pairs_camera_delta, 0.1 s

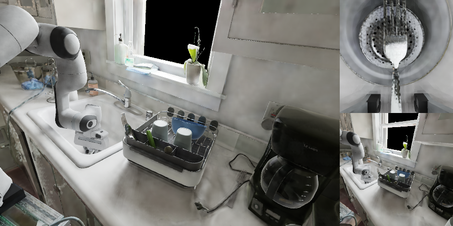R -462 230 968, -16 96 22, 97 19 -13, 37. Camera 496, 12 -90 -43

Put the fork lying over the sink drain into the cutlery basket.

position x=+6 y=-27 z=+19 rotation rx=+2.4 ry=-0.1 rz=-0.5 grip=-1
